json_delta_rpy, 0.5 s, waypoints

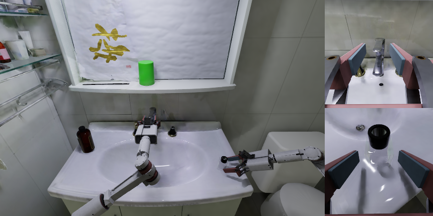R 617 -296 34, 38 66 -64, 87 -50 -1, 68. L 759 74 209, 99 0 -13, 0 -100 0, 45. Base. Head 0 30. Camera 109 0 643, 87 2 -50, 1 -100 -1

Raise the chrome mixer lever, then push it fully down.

{"right": {"position": {"x": -9.5, "y": -16.0, "z": 21.7}, "rotation": {"roll": 0.0, "pitch": 0.1, "yaw": 0.0}, "grip": 0.89}, "left": {"position": {"x": 0.1, "y": -0.1, "z": -0.3}, "grip": 0.59}, "head": {"pan": 0.0, "tilt": -0.1}}
